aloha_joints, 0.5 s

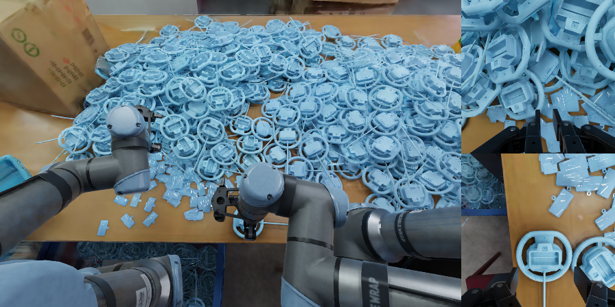R joints -13 -68 -143 -58 90 -9, 193 -64 83, 0 0 -100, 100 -8 0, 74. L joints -81 -87 -141 -25 102 12, 423 298 78, 26 25 -93, 1 -97 -26, 20. Camera 60 -13 762, 46 0 -89, 0 -100 0
[-1.406, -1.514, -2.455, -0.437, 1.785, 0.217, 0.23, -0.229, -1.195, -2.501, -1.017, 1.573, -0.160, 0.84]

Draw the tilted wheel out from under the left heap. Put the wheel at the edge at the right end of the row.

[-1.402, -1.539, -2.459, -0.409, 1.784, 0.220, 0.22, -0.223, -1.209, -2.514, -0.993, 1.568, -0.153, 0.85]
